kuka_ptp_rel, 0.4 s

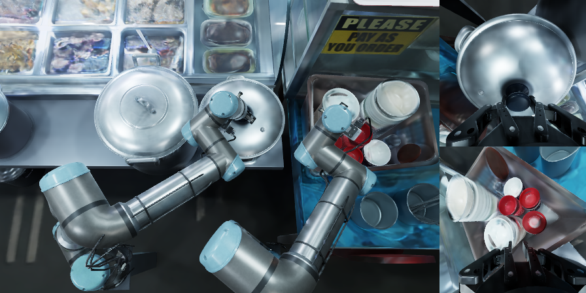R joints 51 -96 111 -132 -91 -89, 503 -540 253, 33 -29 -90, -69 58 -44, 30. L joints 34 -66 81 -129 -83 -14, 561 -228 217, 33 -27 -91, 64 77 0, 58. Camera 81 -122 1308, 30 -1 -95, -2 -100 1

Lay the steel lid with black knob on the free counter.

R: GRIP(29.5)
L: PTP_REL {A1 -0.62, A2 -0.02, A3 -6.08, A4 6.15, A5 0.33, A6 -0.62}
L: GRIP(17.9)
